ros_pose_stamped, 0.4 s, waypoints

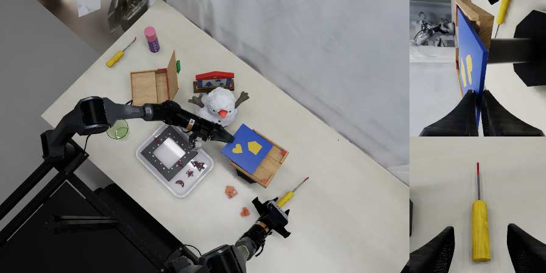R 383 -414 63, 81 -9 -58, -11 -99 -1, 50. L 424 -127 158, 34 -90 -25, -8 24 -97, 6. Camera 170 -243 1273, 18 16 -97, 67 -74 0
right_pose: {position: {x: 0.3834, y: -0.4141, z: 0.0630}, orientation: {x: 0.886, y: -0.052, z: 0.460, w: 0.024}}
right_gripper: {position: 0.0499}
left_pose: {position: {x: 0.4242, y: -0.1269, z: 0.1579}, orientation: {x: -0.138, y: 0.779, z: -0.600, w: 0.114}}
left_gripper: {position: 0.0064}

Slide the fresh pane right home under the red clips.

right_pose: {position: {x: 0.3832, y: -0.4141, z: 0.0630}, orientation: {x: 0.886, y: -0.052, z: 0.459, w: 0.024}}
right_gripper: {position: 0.0498}
left_pose: {position: {x: 0.4284, y: -0.1348, z: 0.1601}, orientation: {x: -0.128, y: 0.782, z: -0.596, w: 0.129}}
left_gripper: {position: 0.0000}
